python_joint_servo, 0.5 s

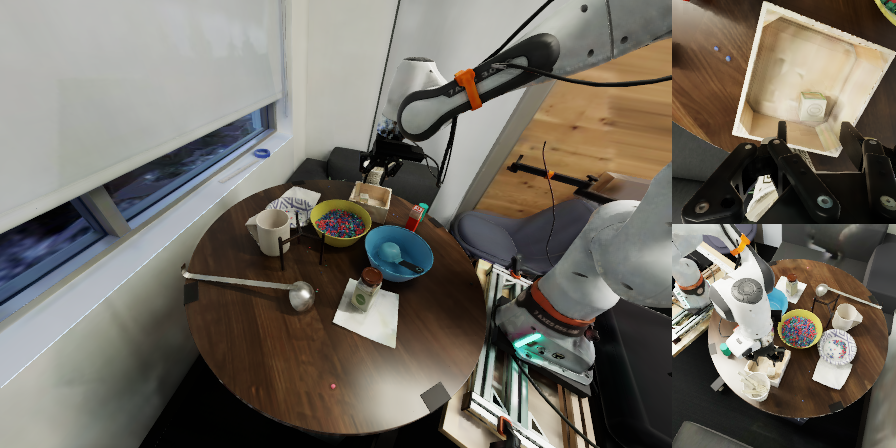R joints -1 2 -5 -128 -3 138 48, 560 -70 98, 11 -4 -99, 79 60 7, 54. Camera 312 572 468, 38 -66 -65, -81 -57 12
arm.servo_j([-0.024, 0.031, -0.093, -2.229, -0.053, 2.403, 0.839])
arm.gripper.move(0.054)

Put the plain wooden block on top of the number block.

arm.servo_j([-0.033, 0.081, -0.086, -2.197, -0.023, 2.419, 0.844])
